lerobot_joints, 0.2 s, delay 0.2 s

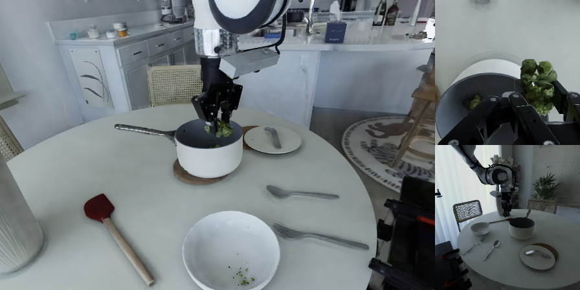R joints -4 16 11 -116 -6 133 18, 593 59 191, 1 -1 -100, 17 99 -1, 32. Camera 276 492 450, 52 -69 -50, -81 -59 -3
{"j1.pos": -4.4, "j2.pos": 16.2, "j3.pos": 10.7, "j4.pos": -116.1, "j5.pos": -5.5, "j6.pos": 132.5, "j7.pos": 18.0, "grip.pos": 38}

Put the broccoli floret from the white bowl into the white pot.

{"j1.pos": -5.8, "j2.pos": 24.1, "j3.pos": 8.2, "j4.pos": -106.0, "j5.pos": -5.2, "j6.pos": 130.0, "j7.pos": 19.9, "grip.pos": 15}
